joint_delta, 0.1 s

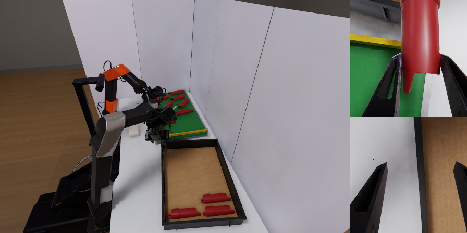R joints 25 103 -98 64 17 -48, 286 -138 155, 13 39 -91, 97 -25 3, 57. L joints -33 102 -66 12 -34 38, 292 40 118, 12 -76 -64, -99 -16 -1, 36. Camera 220 -787 781, 17 79 -59, 98 -22 0

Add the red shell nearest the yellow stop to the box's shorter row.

R579549426553507466501 L471512474545471551464
